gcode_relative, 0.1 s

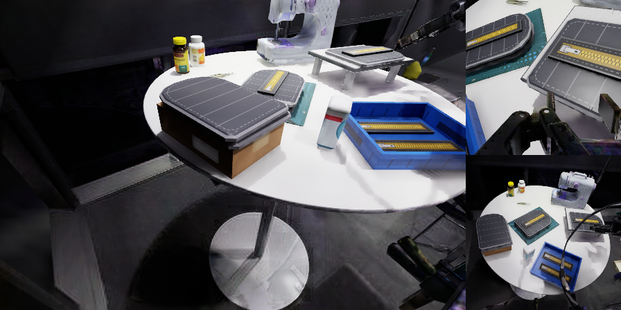R 607 -260 138, 59 53 -61, 43 -85 -32, 50. Camera 289 508 273, 64 -44 -63, -54 -84 4

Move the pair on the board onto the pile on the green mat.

G91 G1 X-3.1 Y0.1 Z-3.2 A2.7 B0.1 C-3.0 S50.2
